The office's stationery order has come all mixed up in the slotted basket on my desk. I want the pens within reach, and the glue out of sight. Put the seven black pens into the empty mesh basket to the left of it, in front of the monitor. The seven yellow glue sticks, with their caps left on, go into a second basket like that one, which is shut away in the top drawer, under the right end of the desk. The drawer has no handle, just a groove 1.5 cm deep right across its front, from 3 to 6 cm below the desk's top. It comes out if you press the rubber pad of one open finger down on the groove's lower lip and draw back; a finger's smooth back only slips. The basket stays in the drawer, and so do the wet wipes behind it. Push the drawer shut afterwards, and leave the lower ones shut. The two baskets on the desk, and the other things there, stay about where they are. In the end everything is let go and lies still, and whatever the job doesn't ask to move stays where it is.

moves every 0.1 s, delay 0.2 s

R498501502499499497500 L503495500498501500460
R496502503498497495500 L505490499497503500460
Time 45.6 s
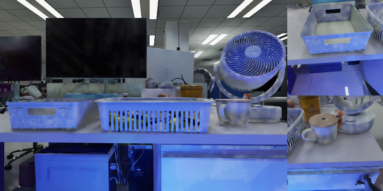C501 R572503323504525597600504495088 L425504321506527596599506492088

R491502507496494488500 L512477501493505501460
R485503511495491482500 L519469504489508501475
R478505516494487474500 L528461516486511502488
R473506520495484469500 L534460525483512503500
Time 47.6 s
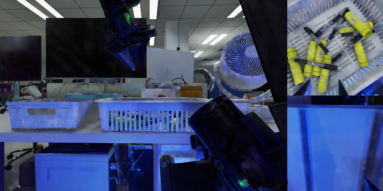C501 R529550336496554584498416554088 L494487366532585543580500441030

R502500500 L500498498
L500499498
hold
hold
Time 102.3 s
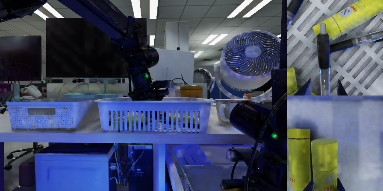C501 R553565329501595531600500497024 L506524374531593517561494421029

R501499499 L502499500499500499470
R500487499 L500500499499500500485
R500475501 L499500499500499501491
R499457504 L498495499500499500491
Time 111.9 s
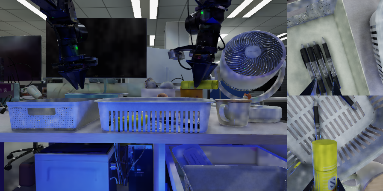C501 R539498365488597520567493574023 L447500391514593533592501460019

R535502447503539504490 L574504495516547500500
R533509447503538504490 L573505492517547499500
R527524457503532504490 L563507490516541499500
R522536467503528503490 L554506489515535498500
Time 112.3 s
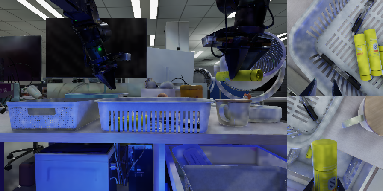C501 R554496340496596527596497527023 L479500388538587532546513412019

R515551483503519502490 L536506492511524499500
R510559493503513501490 L524503496508515499500
R506554499503507500490 L512502500504507499500
R505546501504505499490 L505502501502503499500
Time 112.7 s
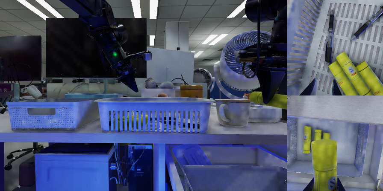C501 R560515328499596527600501502023 L494502384550581529514525404019

R504531503504503499490 L503502501
R503521502502502499490 L503502501
R502510503 L503501501
R503505502 L503501501
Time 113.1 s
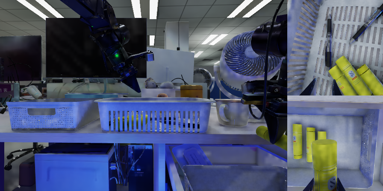C501 R561528327499595530600501499023 L494502384551581529512527404019

R503502502 L502501500
R502502501 L501502500
R502502501 L501502500
R502502501
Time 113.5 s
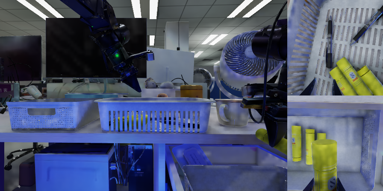C501 R561529328499595530600501499023 L495502385552580529512527405019

R502502501
R502501500
R501501500
hold
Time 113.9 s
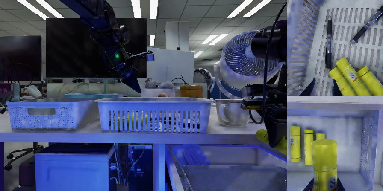C501 R561529328500595530600500498023 L495502385552580529512527404019

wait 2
R500509502 L504505503
R499517505 L509511506
R499535507 L519526511
R499549510 L526536515
R500556505 L527541516500499499500
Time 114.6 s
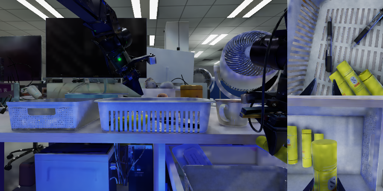C501 R561535328501596529600500498023 L498506386552580529511527404019

R500554503504501500490 L525539514
R500544502504501500490 L518527513
R500535503504500500490 L513518510
R499522505504500501490 L507508507
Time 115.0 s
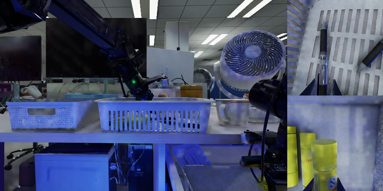C501 R562557327502596527600499497023 L508522391553580527511526404019

R499514504 L502504505
R499506503 L499501503
R500502501 L498500501
R500500500500499500514 L497500501
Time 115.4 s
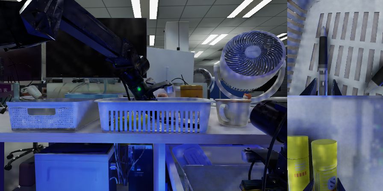C501 R562565328501595530600500497023 L511526393554579528511527404019

R500500499499499500511 L497500501
R499499499499499500508 L497500501500499501481
R499498498 L498500501500499500481
R499486500 L499500500500499500491
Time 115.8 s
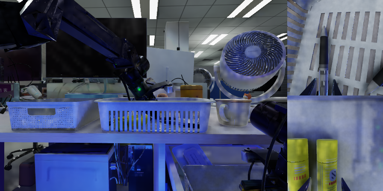C501 R562565329501595531600500497033 L511526393553580529511527404014

R499474502 L499499500500500500491
R499457504 L497494499500500500491
R499447502 L496490498
R499440495 L493474497
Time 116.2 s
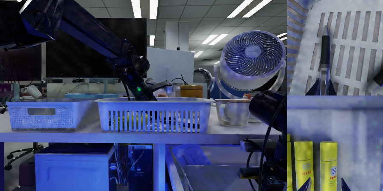C501 R562558330501595532600500496033 L511526393553580529512527404009

R500439487496499500500 L491459497503500498491
R501455483496500500500 L490446495505500497491
R501471484496500500500 L490441495506501496491
R500488488496499500500 L492457494504501497491
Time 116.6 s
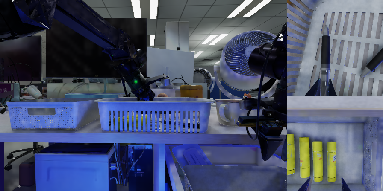C501 R562535331501594533600500496033 L508517392553580529513527404009

R499495495 L495474494502501498491
R499499498 L499489495
R499498499 L501495497
R499498500 L501495499
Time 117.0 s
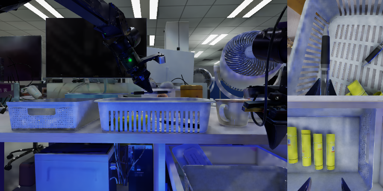C501 R562530328502595530600499496033 L505503391555577534514531406009

L502495499
L502495499
L502495500
L502495500
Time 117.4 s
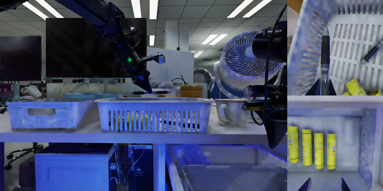C501 R562529327501595530600500497033 L504503390554577533514530406009

L502496500
L501497501
L501498500
hold
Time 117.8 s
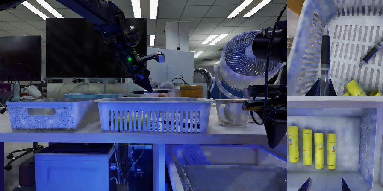C501 R562529327501595530600500497033 L505502390555576533514531406009

hold
hold
hold
hold
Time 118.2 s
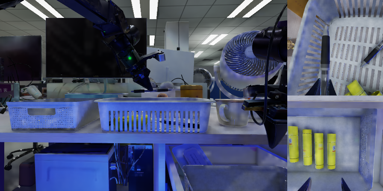C501 R562529327501595530600500497033 L505501390556576533514531406009

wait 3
R498495502500499500500 L494500502499497500491
R497490505500498500500 L488500504498494500491
R494477509500494499500 L471499510495486500491
R492468511499490499500 L457498514493479500491
R487458514499483498500 L438499516490470499491
R483454515498477498500 L429500515488464498491
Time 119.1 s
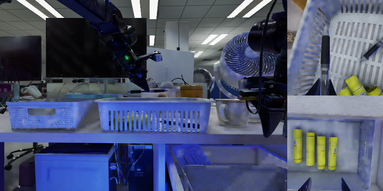C501 R561523331500595531600499501033 L500501391553577535522527406009

R475460520497468497500 L426499512488461498491
R471468524497462496500 L425499508489460497491
R464480529499456496500 L425500500490460497491
R460487532501452497500 L426501497490460497491
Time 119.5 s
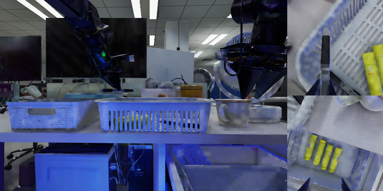C501 R553505340493595530594497533033 L473501396536582544562514423009

R457493533502449497500 L427500493492460496491
R456494532504449498500 L428502488492460496491
R454498528505449499500 L438501487494465497491
R453500526506449500500 L448501487496470498491
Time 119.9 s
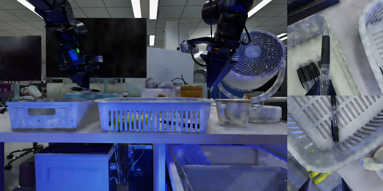C501 R538499354480595524559492580033 L445500393516587547592504461009

R453503521508449500500 L466502489497479499491
R454505517509449501500 L477502493498485499491
R455506512510450503500 L488502497499492500491
R455507508511451504500 L493502499499496501491
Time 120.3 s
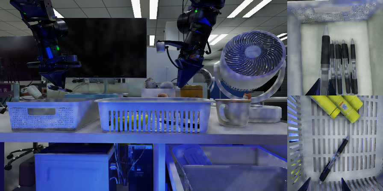C501 R520499365467593516499483599033 L428500389503589546600500493009

R462507503510458504500 L495501500
R468506500509464504500 L496501499
R479505498506475503500 L496501499
R486504497504484502500 L496501500
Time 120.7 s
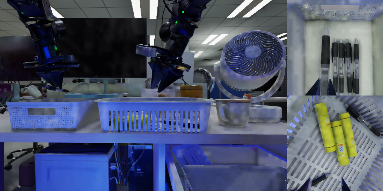C501 R505502370456590507448468579033 L427500388502589546600499497009

R492502496501492501500 L497501500
R495501497499497501500 L498501500
R498501497 L499502500
R498501497
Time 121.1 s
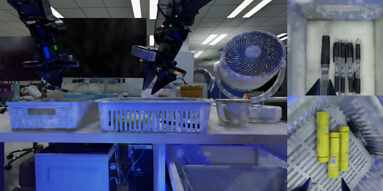C501 R501503370454589504435463566033 L426500388501589546600500498009

R498501497
R498501497
R499501498
hold
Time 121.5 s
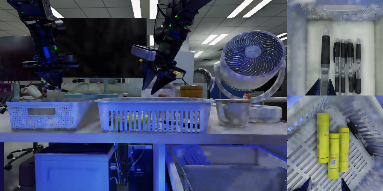C501 R501503369453588503435463566033 L426500388500589546600500498009

hold
hold
hold
R497506500 L500508501
